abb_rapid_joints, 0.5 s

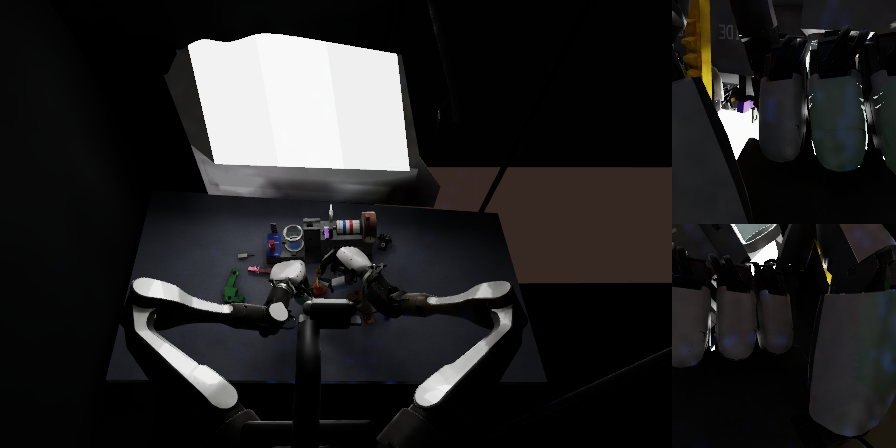R joints -45 -77 63 22 47 -41, 406 23 91, -15 97 -19, -98 -17 -9, 9, tips 30 89 67, 32 55 71, 19 75 5, 35 73 -7, 50 72 -24. L joints 40 -71 42 101 67 -74, 383 60 43, 19 -76 -62, 97 25 -2, 24, tips 38 -103 66, 38 -53 68, 19 -76 8, 34 -73 -5, 46 -74 -24. Camera -130 -3 1137, 57 -1 -82, 0 -100 2
T_ROB_R: MoveAbsJ [-44.5,-77.0,62.8,22.4,47.5,-41.4], vmax, fine, tool0;
T_ROB_R: g_MoveTo 8.5;
T_ROB_R: Set_thumb [30.0,89.3,66.9];
T_ROB_R: Set_index [31.7,54.8,71.4];
T_ROB_R: Set_middle [19.2,75.4,4.9];
T_ROB_R: Set_ring [35.2,73.0,-7.2];
T_ROB_R: Set_little [49.7,72.1,-24.0];
T_ROB_L: MoveAbsJ [39.6,-71.2,42.2,100.7,66.7,-74.2], vmax, fine, tool0;
T_ROB_L: g_MoveTo 23.9;
T_ROB_L: Set_thumb [38.5,-102.9,65.9];
T_ROB_L: Set_index [37.6,-53.5,68.1];
T_ROB_L: Set_middle [19.1,-75.9,8.0];
T_ROB_L: Set_ring [34.1,-73.5,-5.4];
T_ROB_L: Set_little [45.8,-73.7,-24.1];

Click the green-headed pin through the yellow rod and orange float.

T_ROB_R: MoveAbsJ [-45.1,-77.0,62.8,22.5,45.8,-42.5], vmax, fine, tool0;
T_ROB_R: g_MoveTo 0.0;
T_ROB_R: Set_thumb [30.2,89.4,66.9];
T_ROB_R: Set_index [31.7,54.5,71.5];
T_ROB_L: MoveAbsJ [41.7,-70.2,45.3,102.4,63.1,-76.8], vmax, fine, tool0;
T_ROB_L: g_MoveTo 0.0;
T_ROB_L: Set_thumb [38.7,-89.9,62.9];
T_ROB_L: Set_index [35.9,-63.7,64.8];
T_ROB_L: Set_middle [19.2,-75.9,8.1];
